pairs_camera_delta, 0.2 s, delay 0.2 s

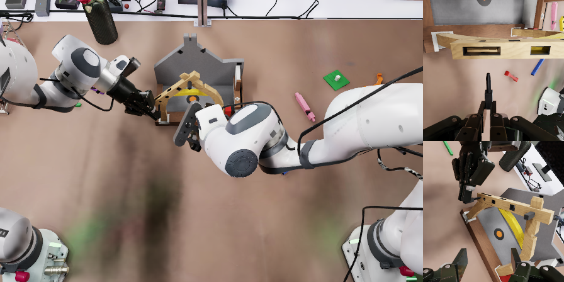R -43 -64 1041, -31 -33 89, 45 -88 -17, 61. L -184 -85 1139, 69 53 50, 71 -35 -61, 9. Camera 1147, 1 -45 -89

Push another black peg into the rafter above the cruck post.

R: position x=-14 y=+4 z=+36 rotation rx=+0.5 ry=+0.8 rz=-1.7 grip=-1 | L: position x=-1 y=-5 z=+11 rotation rx=-0.7 ry=-0.3 rz=+0.3 grip=-9
